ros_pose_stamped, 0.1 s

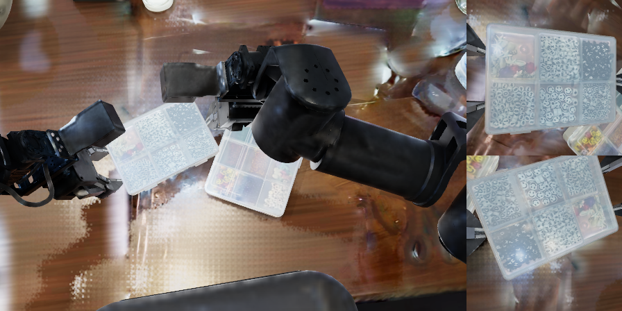R 420 -14 65, 3 38 -92, 100 -4 1, 0. L 364 172 66, 12 -36 -93, -95 -33 0, 49. Camera 145 -23 867, 26 -1 -97, -14 -99 -2
right_pose: {position: {x: 0.4201, y: -0.0145, z: 0.0652}, orientation: {x: -0.705, y: -0.682, z: -0.144, w: 0.130}}
right_gripper: {position: 0.0000}
left_pose: {position: {x: 0.3637, y: 0.1723, z: 0.0657}, orientation: {x: 0.799, y: -0.570, z: 0.157, w: 0.111}}
left_gripper: {position: 0.0491}

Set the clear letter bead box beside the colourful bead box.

right_pose: {position: {x: 0.4066, y: 0.0105, z: 0.0691}, orientation: {x: -0.707, y: -0.677, z: -0.152, w: 0.140}}
right_gripper: {position: 0.0003}
left_pose: {position: {x: 0.3719, y: 0.1768, z: 0.0715}, orientation: {x: 0.774, y: -0.598, z: 0.166, w: 0.125}}
left_gripper: {position: 0.0484}
